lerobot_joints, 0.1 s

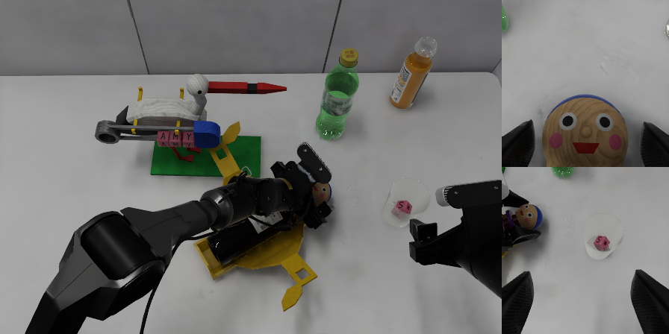R joints 10 50 -43 -4 49 1, 235 -278 255, 64 9 -76, 15 -99 1, 69. L joints -47 135 -92 -35 12 43, 380 -137 35, 35 -57 -75, -85 -53 1, 75. Camera -1 -13 879, 46 0 -89, 0 -100 0
{"right_j1.pos": 10.5, "right_j2.pos": 49.6, "right_j3.pos": -42.7, "right_j4.pos": -4.0, "right_j5.pos": 49.4, "right_j6.pos": 1.4, "right_grip.pos": 70, "left_j1.pos": -47.5, "left_j2.pos": 135.0, "left_j3.pos": -92.3, "left_j4.pos": -34.8, "left_j5.pos": 11.5, "left_j6.pos": 43.1, "left_grip.pos": 75}

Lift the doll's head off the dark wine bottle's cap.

{"right_j1.pos": 10.5, "right_j2.pos": 49.6, "right_j3.pos": -42.7, "right_j4.pos": -4.0, "right_j5.pos": 49.4, "right_j6.pos": 1.4, "right_grip.pos": 71, "left_j1.pos": -47.4, "left_j2.pos": 135.0, "left_j3.pos": -92.7, "left_j4.pos": -34.4, "left_j5.pos": 11.5, "left_j6.pos": 42.8, "left_grip.pos": 77}
